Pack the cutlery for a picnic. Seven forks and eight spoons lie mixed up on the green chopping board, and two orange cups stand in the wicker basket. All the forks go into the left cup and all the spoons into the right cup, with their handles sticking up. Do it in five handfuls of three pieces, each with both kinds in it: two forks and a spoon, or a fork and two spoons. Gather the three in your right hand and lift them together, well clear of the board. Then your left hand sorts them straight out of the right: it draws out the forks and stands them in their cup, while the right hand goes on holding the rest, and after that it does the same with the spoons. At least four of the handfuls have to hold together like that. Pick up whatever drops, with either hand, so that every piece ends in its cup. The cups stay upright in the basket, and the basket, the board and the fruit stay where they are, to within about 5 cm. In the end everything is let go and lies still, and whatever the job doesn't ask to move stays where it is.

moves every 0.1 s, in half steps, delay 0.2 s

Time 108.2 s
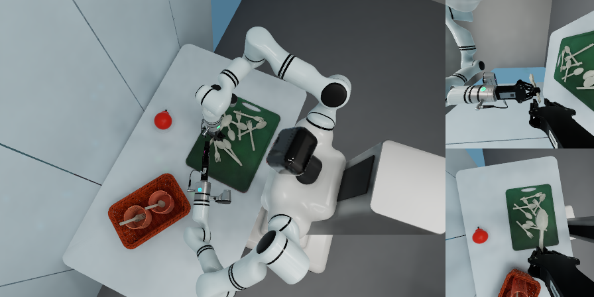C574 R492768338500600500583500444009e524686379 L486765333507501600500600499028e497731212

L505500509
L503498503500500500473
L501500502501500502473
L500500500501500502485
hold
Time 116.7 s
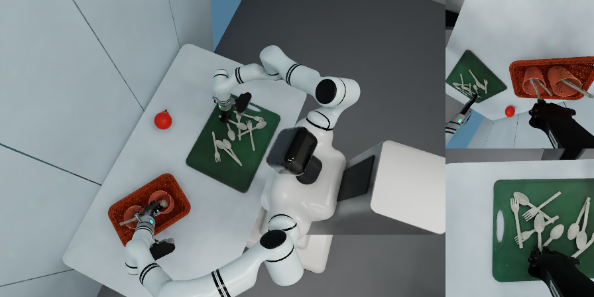C574 R506827380510599494453500412017e544718386 L433787279490584554412519456003e476685209

L504514499
R501504497 L504514500
R501504497 L503514501
L502512499
R502502499500500500482 L502508499500498500515e504512494
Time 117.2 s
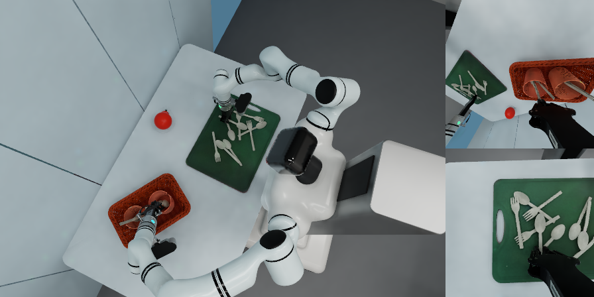C574 R506827380510599494453500412017e544718386 L433789279490584554412519456003e476687209

R502502499500500500482 L502504499500498500515
R502502499500500500492 L504502500499500498511
R502500499500500500492 L503502501
R502500499500500500492
hold
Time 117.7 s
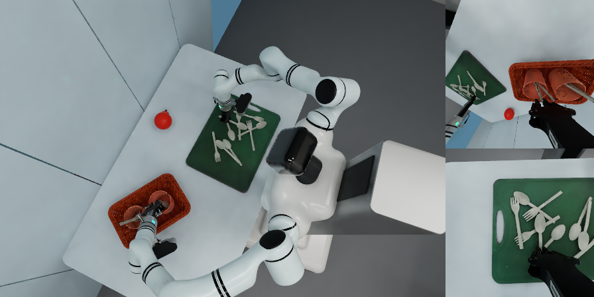C574 R506828380510599494453500412009e544719386 L433790279490584553413518455017e476688209

hold
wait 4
L500490496500500500512
L502480493500500500512
L502460489501500502507
L506446487
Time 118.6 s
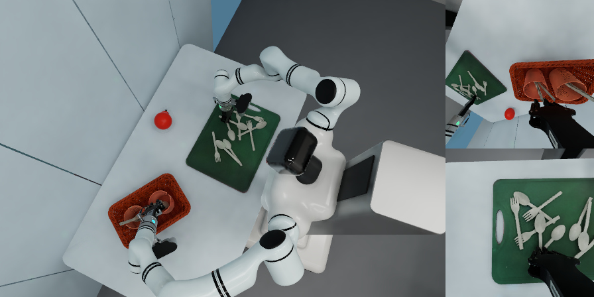C574 R506828380510599494453500412009e544719386 L434789279491584553413519455027e476686208

L509448496
L516454509
L524462523502500499500
L526468529503500497500
R498492501 L532476529507496491500
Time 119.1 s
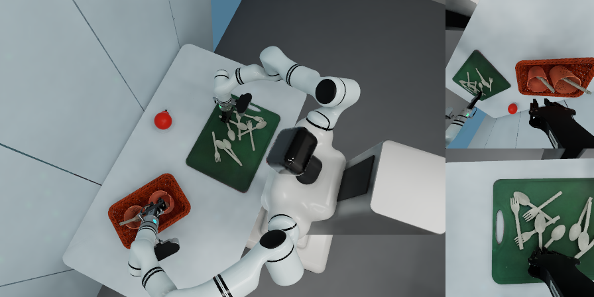C574 R506828380510599494453500412009e544718386 L438777280491583554413520455028e478678205

R498484501 L533480526514492486500
R504474500 L535486519519488478500
R513466501501498502492 L539494513520484473500
R530474506503496503492 L542496514522484473500
R544486509503494503492 L542494516522486473500
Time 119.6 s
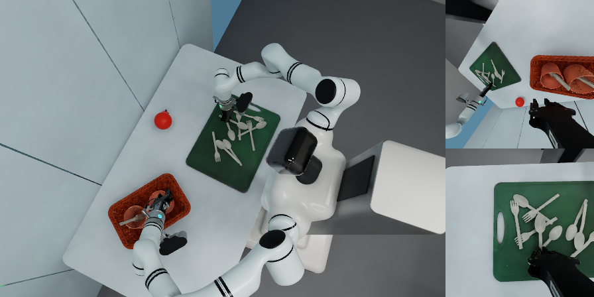C574 R508823380510599494453499412009e548717389 L447772287498576565422539452028e480679202

R552494508501492504492 L540496515521484471500
R554498507502494506492 L540494515522484473500
R550500507502494506492 L540494515522484473500
R545500507502492506492 L542494516524486472500
R534500506503494507492 L541492519524486472500
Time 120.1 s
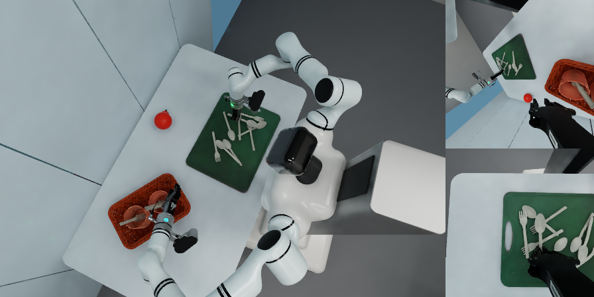C574 R520821381506600497459500409009e560714397 L457770291505561579441566453028e484688196

R527500505502494506492 L539494518521484471500
R518498504502494506492 L538492516520486473500
R513498501502494506492 L535494514519488478500
R511500500 L526496512515490484500
R509500501501498504492 L521496509511492485500
